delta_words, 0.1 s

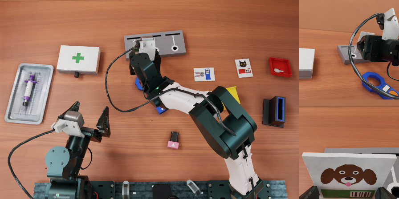R -38 809 451, -20 42 89, 98 12 16, 53. L -177 718 213, 25 8 97, 95 -21 -23, 96. Camera 897, -1 95 32, 100 1 0

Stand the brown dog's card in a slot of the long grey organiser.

R right 13 up 4 away 22 tipaway 6 cw 3 tipright 6 close 6 L right 0
